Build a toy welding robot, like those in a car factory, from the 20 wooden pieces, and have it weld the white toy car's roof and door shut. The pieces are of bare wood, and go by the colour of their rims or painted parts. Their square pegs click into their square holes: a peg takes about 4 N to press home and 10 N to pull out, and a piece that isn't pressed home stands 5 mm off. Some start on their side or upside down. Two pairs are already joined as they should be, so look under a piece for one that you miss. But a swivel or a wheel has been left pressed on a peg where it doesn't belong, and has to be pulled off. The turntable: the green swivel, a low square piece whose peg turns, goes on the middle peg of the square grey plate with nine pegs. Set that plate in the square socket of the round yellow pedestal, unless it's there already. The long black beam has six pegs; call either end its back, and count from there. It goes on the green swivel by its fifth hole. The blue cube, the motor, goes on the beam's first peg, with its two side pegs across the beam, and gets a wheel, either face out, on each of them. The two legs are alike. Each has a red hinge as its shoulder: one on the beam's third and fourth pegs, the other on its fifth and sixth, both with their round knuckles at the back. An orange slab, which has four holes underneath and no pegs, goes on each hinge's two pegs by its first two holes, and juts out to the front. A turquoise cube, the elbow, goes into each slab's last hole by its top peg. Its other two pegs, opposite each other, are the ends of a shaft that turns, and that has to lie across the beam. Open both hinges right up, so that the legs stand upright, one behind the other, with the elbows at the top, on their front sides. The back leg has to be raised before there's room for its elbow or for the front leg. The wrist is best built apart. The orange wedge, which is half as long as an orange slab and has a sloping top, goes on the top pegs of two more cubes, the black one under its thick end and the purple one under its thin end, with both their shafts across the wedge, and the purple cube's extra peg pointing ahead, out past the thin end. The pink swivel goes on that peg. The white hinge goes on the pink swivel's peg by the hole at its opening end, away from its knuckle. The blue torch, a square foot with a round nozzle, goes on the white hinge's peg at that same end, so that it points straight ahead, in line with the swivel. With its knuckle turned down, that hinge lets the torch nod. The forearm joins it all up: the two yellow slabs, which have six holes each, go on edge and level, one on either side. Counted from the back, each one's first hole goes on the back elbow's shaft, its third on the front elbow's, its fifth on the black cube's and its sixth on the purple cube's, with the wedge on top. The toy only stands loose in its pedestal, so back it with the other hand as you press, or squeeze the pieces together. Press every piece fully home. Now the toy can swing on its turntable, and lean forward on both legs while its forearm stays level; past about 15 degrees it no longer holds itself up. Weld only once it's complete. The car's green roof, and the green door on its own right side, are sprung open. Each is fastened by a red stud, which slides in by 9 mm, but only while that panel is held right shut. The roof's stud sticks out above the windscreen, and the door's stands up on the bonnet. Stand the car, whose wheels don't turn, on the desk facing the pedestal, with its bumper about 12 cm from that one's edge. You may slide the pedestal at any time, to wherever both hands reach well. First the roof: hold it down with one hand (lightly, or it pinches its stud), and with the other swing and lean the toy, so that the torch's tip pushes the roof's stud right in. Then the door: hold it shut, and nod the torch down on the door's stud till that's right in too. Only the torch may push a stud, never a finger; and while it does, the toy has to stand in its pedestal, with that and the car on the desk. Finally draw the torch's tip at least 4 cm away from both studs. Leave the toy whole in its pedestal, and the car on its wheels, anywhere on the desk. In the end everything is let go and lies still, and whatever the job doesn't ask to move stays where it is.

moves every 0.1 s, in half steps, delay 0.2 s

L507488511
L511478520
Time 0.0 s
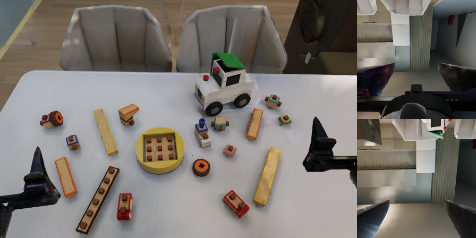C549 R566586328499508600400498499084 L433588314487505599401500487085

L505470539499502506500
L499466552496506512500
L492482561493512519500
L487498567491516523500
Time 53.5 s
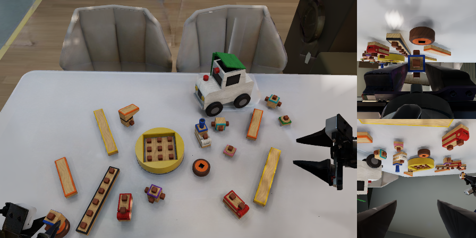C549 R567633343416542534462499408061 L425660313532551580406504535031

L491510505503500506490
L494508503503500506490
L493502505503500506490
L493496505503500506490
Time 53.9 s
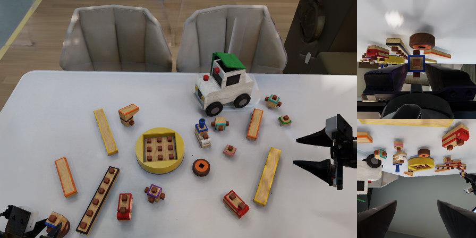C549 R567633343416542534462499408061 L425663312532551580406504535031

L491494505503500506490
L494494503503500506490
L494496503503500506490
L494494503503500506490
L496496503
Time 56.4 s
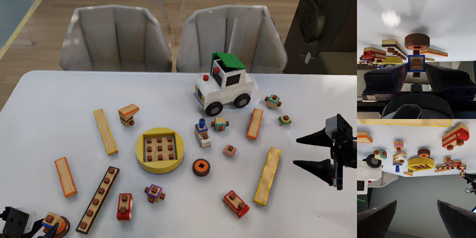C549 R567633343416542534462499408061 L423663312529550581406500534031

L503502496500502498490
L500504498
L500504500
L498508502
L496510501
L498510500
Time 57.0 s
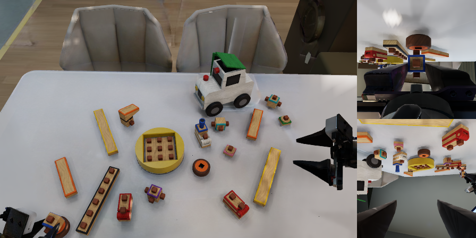C549 R567633343416542534462499408061 L423663312531550581406501535031

L500510498
L500506498
L498506498
L498506498
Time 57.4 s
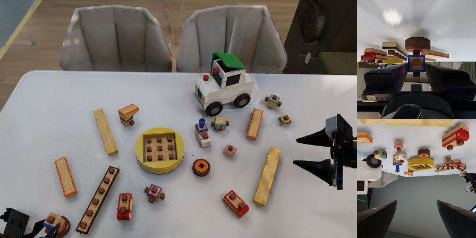C549 R567633343416542534462499408061 L423665313531549582406501535031

L498506498
L498506498
L496506497
L496506499
L498506500
L496506497
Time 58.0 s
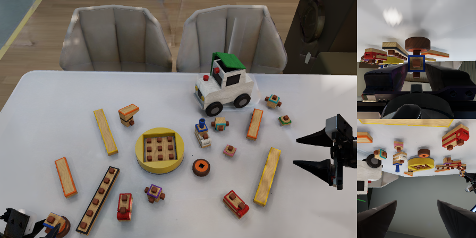C549 R567633343416542534462499408061 L423665313532548582407500536031

L496506497
L498506498
L498504498
L496504497
L498496500
L498488502
L500486500
L508486499
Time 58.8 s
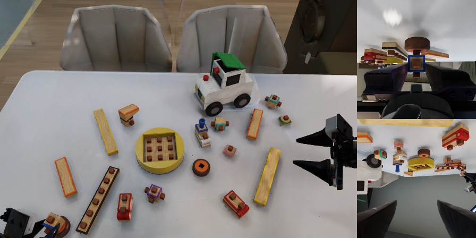C549 R567633343416542534462499408061 L423665313531549581406500535031

L510486501504504499490
L508486503506504497490
L507486505506504497490
L507486505508504497490
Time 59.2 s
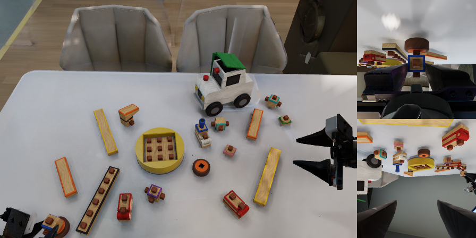C549 R567633343416542534462499408061 L422665312528553580406500533031

L507486505508504497490
L507486505506504497490
L509486505506504497490
L507488505506504497490
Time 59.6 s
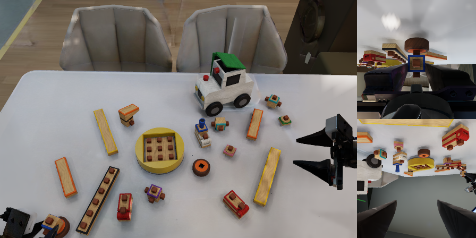C549 R567633343416542534462499408061 L422665312528553580406500533031

L503492504506504499490
L502496502
hold
hold
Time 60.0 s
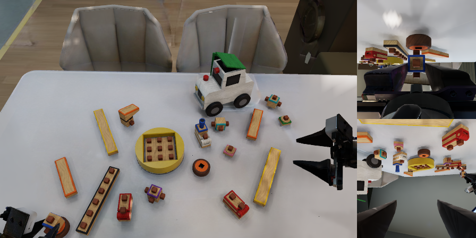C549 R567633343416542534462499408061 L423663312531550581406501535031

hold
L498502500
L494506497498498502490
L494508499
L494512499
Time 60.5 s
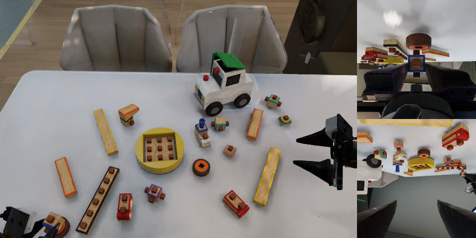C549 R567633343416542534462499408061 L423663312531550581407500536031

L494514499
L494514499
L494508499
L494508499
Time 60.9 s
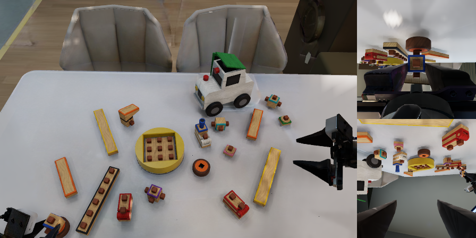C549 R567633343416542534462499408061 L423664312531550581406501535031

L494508499
L494508499
L494508499
L494508499
L494508497
L494506497
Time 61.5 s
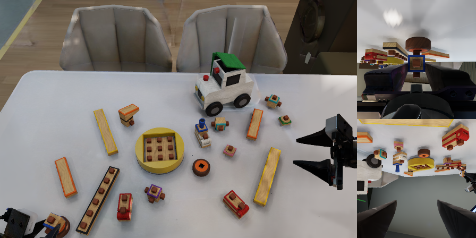C549 R567633343416542534462499408061 L423665313531549581407501536031

L494506497
L494506499
L494506499
L494506499
L494506499
L496496499
L496488501
L500488500
L510486497
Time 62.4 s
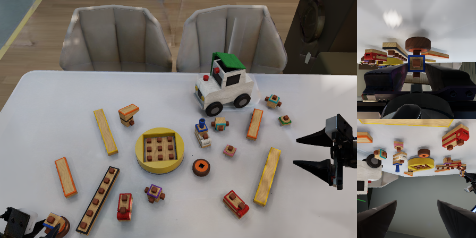C549 R567633343416542534462499408061 L423665313530551581406500535031

L514486498507504495490
L516486500507506493490
L516486502507506493490
L516486502507506493490
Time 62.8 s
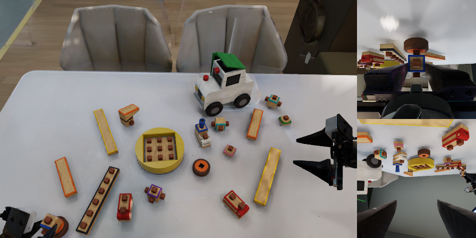C549 R567633343416542534462499408061 L421665312526554580406498533031

L516486502507506493490
L516486502507506493490
L516488502507506493490
L512488504507506495490
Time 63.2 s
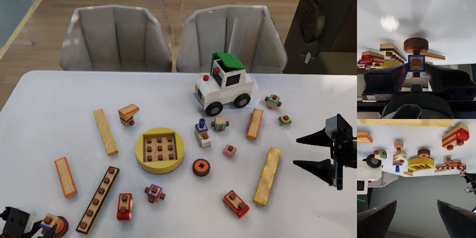C549 R567633343416542534462499408061 L422665312527554580406498533031

L508490503506504497490
L504494503
L502496502
hold
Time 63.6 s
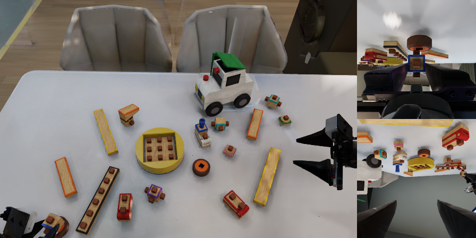C549 R567633343416542534462499408061 L423663312530551580406501535031

hold
hold
hold
L487490504
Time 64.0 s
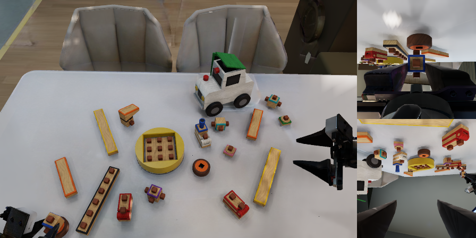C549 R567633343416542534462499408061 L423663312530551581406500535031

L477480509
L472476510
L475478509
L485488504
hold
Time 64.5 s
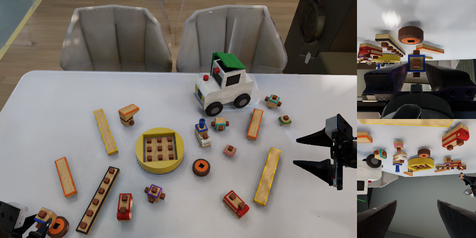C549 R567633343416542534462499408061 L419660314530550581406499535031

hold
hold
hold
hold
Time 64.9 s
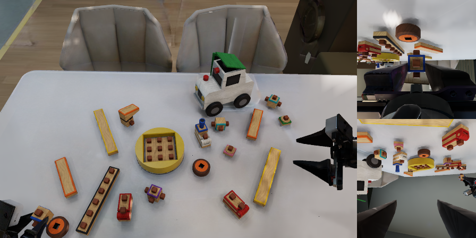C549 R567633343416542534462499408061 L418658314530551581406500535031

L508508497
L515514494
L515516494
L508508499
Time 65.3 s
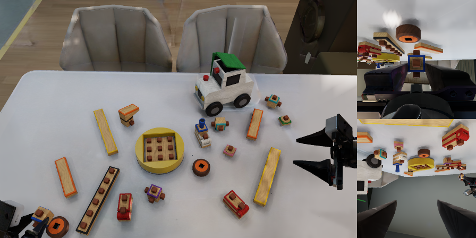C549 R567633343416542534462499408061 L418659314530550581406500535031

L506508499500496502490
L506510497
L507512495
L507512495
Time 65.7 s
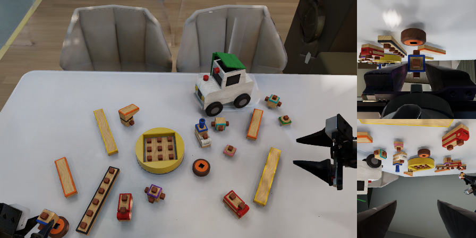C549 R567633343416542534462499408061 L421661313530550581406500535031

L507512495
L502508498
L498506500
L498504500
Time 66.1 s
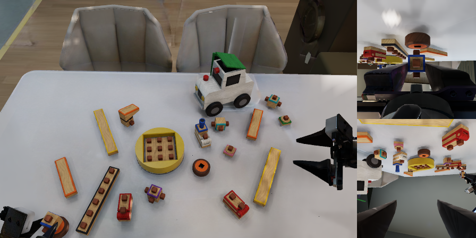C549 R567633343416542534462499408061 L422663313530550581406500534031

L498504498
L498504498
L498504498
hold
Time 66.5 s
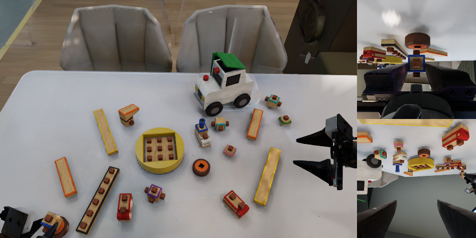C549 R567633343416542534462499408061 L422663313530550582406499534031

hold
hold
hold
L498502500
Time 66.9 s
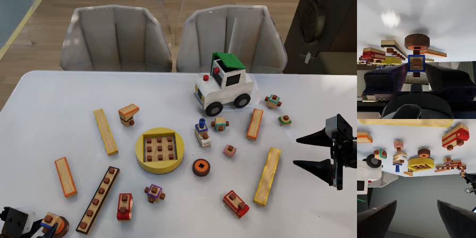C549 R567633343416542534462499408061 L422663312529551581406499534031

L498506500
L496510499
L496510501
L498510502
L500510500
L498506498
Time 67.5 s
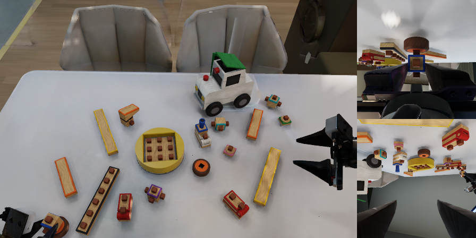C549 R567633343416542534462499408061 L422665313529551581406500534031

hold
hold
hold
hold
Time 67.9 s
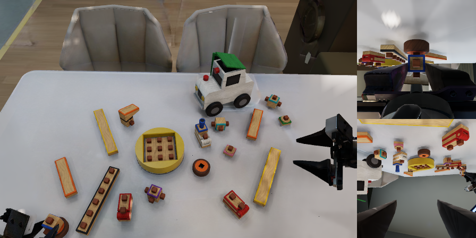C549 R567633343416542534462499408061 L422666312529551581406500534031

L498506500496498499490
L498514498
L499520496492496499490
L497524494490496499490
L495528493488494500490
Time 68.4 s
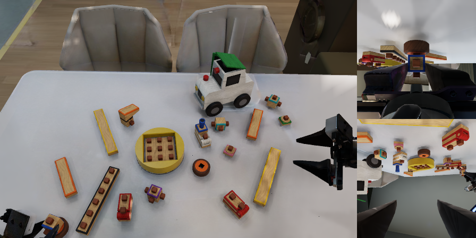C549 R567633343416542534462499408061 L422666313529551581406500534031

L495532491486494500490
L495528491486494500490
L495528489486494500490
L495528489486492500490
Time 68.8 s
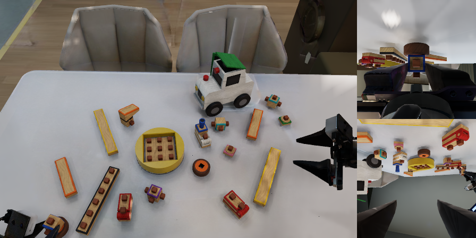C549 R567633343416542534462499408061 L422667313530550581406500534031

L495528489484492500490
L495512495490496501490
L496496501498498502490
L498486500
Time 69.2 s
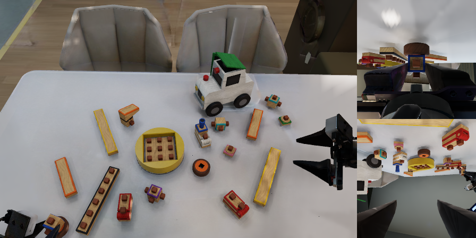C549 R567633343416542534462499408061 L422667313530550582406500534031

L498476500
L500482502
L502494500
hold
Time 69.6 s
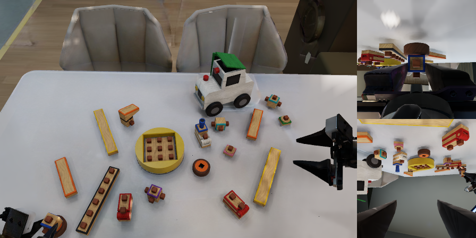C549 R567633343416542534462499408061 L421665313528551581406499533031

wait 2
L500506500
L500512500
L500516500
L500516500
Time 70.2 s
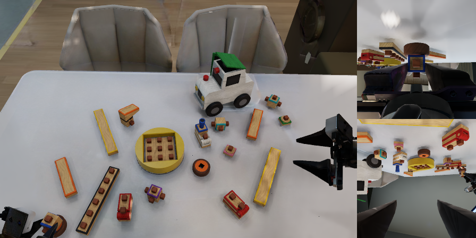C549 R567633343416542534462499408061 L422665313529551581406500533031

L498508502500500500521
L498502502500500500521
L500502500500500500517
hold
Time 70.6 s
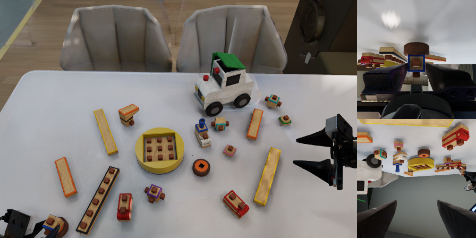C549 R567633343416542534462499408061 L422667313529551581406500533041

hold
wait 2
L494492487
L489484474
L497470461500504500500
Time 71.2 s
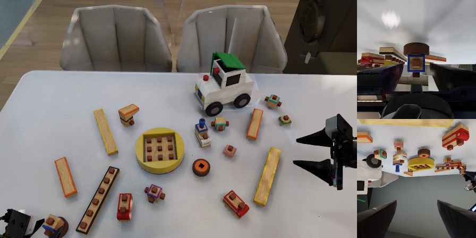C549 R567633343416542534462499408061 L421667313529551581406500533050

L510460457500508500500
L532460474498518502500
L549462492495524505500
L565470513495528507500
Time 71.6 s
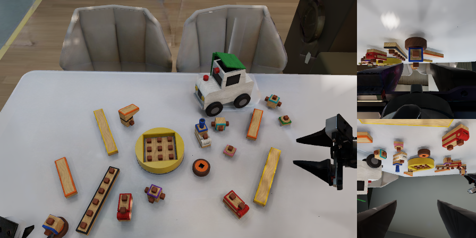C549 R567633343416542534462499408061 L420661307529552580406499534050

L566478523495526507500
L557482528495520507500
L552482533495520507500
L555484538493522509500
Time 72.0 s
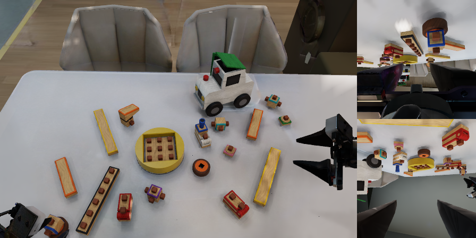C549 R567633343416542534462499408061 L432655309541556572414496551050

L537492525493514505500
L537496523493514505506
L548494531493518507506
L546494530495518507500
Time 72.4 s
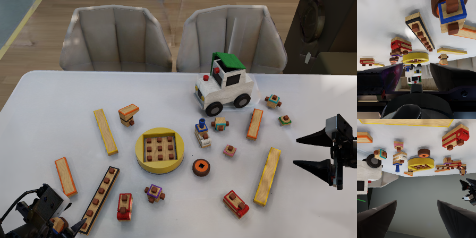C549 R567633343416542534462499408061 L441653314547560565423493563051

L544496530493516507506
L552498535491520507505
L550496533493520507500
L550500531491520507505
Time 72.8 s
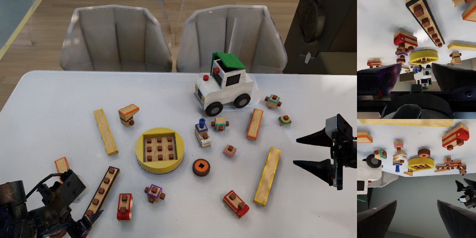C549 R567633343416542534462499408061 L451651321552564556433490573059

L554500535491522509505
L535500525493516507500
L537502523493516507505
L548502533493520509505
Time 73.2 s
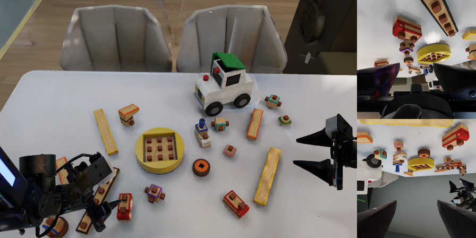C549 R567633343416542534462499408061 L461651327557569546445491583064

L546500530497520508500
L545504528495520509505
L552506533492522511505
L550504533495522509500
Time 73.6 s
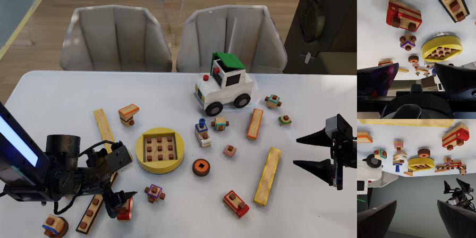C549 R567633343416542534462499408061 L469651333559572536456491589070

L549508529493522509505
L552510533492526511500
L538506521495518507500
L536508519495518507500
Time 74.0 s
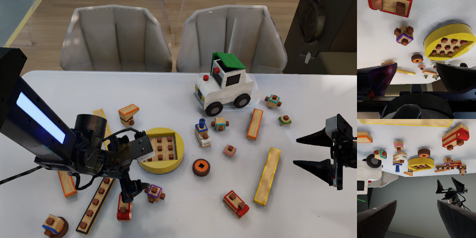C549 R567633343416542534462499408061 L479652340559577525470492595076

L547512528495522509500
L554510533495522509500
L555516528492524511500
L555520530492526511500
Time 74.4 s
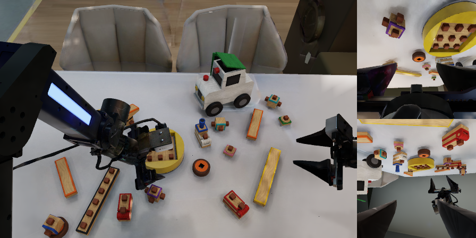C549 R567633343416542534462499408061 L488653346558580516483493598077

L540516517495520509500
L539520513493522509500
L546526520492524511500
L537522513495520509500
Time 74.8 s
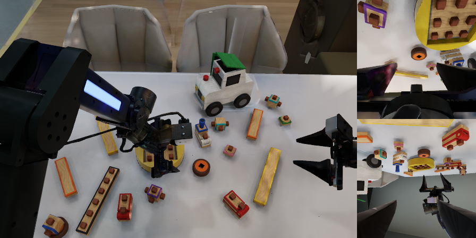C549 R567633343416542534462499408061 L497655351555583506496495600077

L530526502495514505500
L526528503496510503500
L523528507497508504500
L522522503497508504500
